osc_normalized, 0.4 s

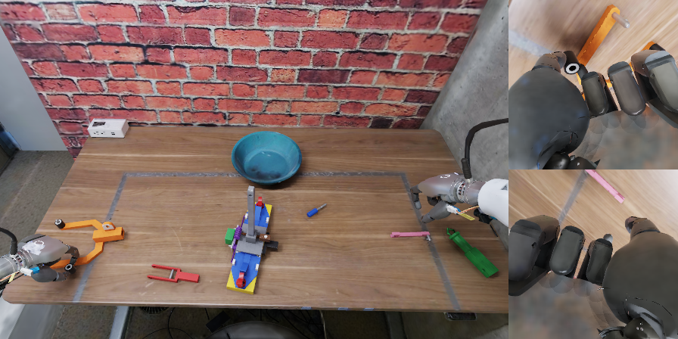R 506 -420 199, 0 1 -100, -100 7 0, 26, tips -19 -138 247, -16 -171 247, -3 -137 150, 18 -140 143, 34 -151 127. L 398 534 48, 2 3 -100, 100 2 2, 18, tips -43 152 235, -43 179 236, -19 146 142, 0 150 131, 19 159 122. Camera 41 8 890, 66 1 -75, 2 -100 0

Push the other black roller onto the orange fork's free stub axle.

[0.000, 0.000, 0.000, 0.000, 0.000, 0.000, 0.41, 0.000, 0.000, 0.000, -0.002, -0.006, 0.002, 0.000, 0.000, 0.000, 0.000, 0.000, 0.000, 0.000, 0.000, 0.000, 0.279, 0.314, 0.104, 0.091, -0.091, 0.623, 1.00, 0.000, 0.000, 0.000, 0.000, 0.000, 0.000, 0.000, 0.000, 0.000, 0.000, 0.000, 0.000, 0.000, 0.000, 0.000]
